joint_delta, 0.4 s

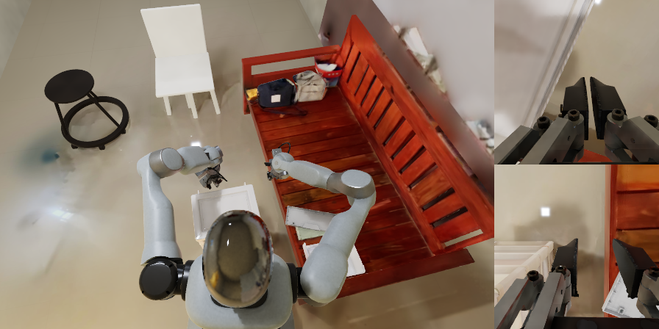R joints 22 58 -85 78 131 -36 36, 574 -150 235, 23 5 -97, 22 -98 0, 33. L joints 145 78 -59 -66 77 -41 -21, 537 156 204, -2 -2 -100, 77 63 -3, 7. Camera -92 -18 1522, 50 1 -86, 3 -100 1

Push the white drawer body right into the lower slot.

R516343421567362547370510 L577590563640707648278493
